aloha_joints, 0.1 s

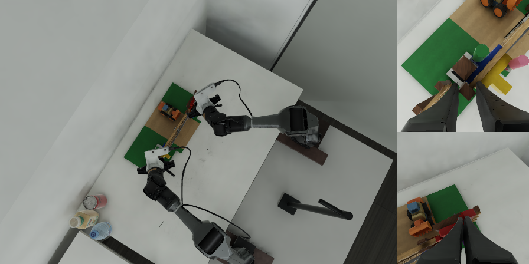R joints 32 111 -92 -46 57 80, 469 -164 177, 62 -34 -71, -48 -88 -1, 0. L joints -12 120 -105 -23 57 45, 489 126 135, 33 -37 -87, -75 -66 0, 19. Camera 291 131 1440, 8 -14 -99, -86 -50 0
[-0.213, 2.089, -1.825, -0.401, 0.989, 0.782, 0.22, 0.555, 1.942, -1.599, -0.810, 0.996, 1.391, 0.00]

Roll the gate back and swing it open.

[-0.205, 2.082, -1.814, -0.408, 0.980, 0.795, 0.20, 0.562, 1.939, -1.585, -0.822, 0.987, 1.398, 0.00]
